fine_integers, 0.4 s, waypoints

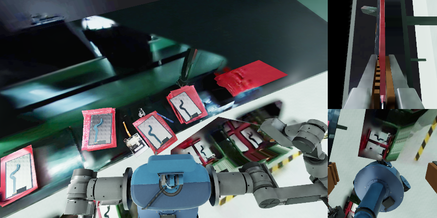R 213 -489 374, 26 2 -96, -67 -72 -19, 68. L 244 74 4, 95 -31 0, -1 0 -100, 3. Camera -81 23 1202, 49 -1 -87, -4 -100 -1
21344,-48895,37409,-27903,11202,-3633,6800,24417,7397,446,-10507,14393,-14386,282

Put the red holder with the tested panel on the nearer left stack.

21356,-48911,37419,-27899,11211,-3645,6800,23201,6654,1585,-10486,14356,-14405,0
